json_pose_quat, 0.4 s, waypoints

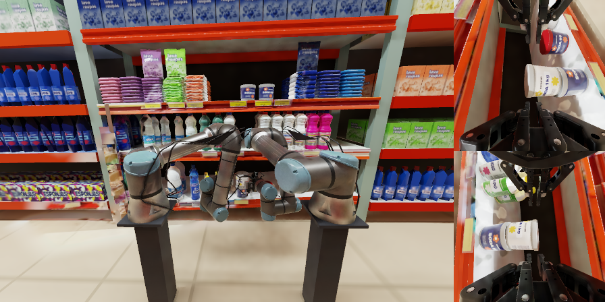R 488 -108 -194, 96 19 -19, 21 -6 98, 16. L 531 35 -191, 87 -44 -22, -21 7 -98, 15. Camera -559 14 277, 97 4 -25, 4 -100 -2
{"right": {"position": [0.488, -0.108, -0.194], "rotation": [0.378, 0.522, 0.570, 0.510], "gripper": 0.016}, "left": {"position": [0.531, 0.035, -0.191], "rotation": [0.322, -0.420, 0.658, -0.537], "gripper": 0.015}}

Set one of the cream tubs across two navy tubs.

{"right": {"position": [0.496, -0.098, -0.213], "rotation": [0.372, 0.516, 0.571, 0.519], "gripper": 0.015}, "left": {"position": [0.544, 0.041, -0.208], "rotation": [0.315, -0.411, 0.663, -0.541]}}
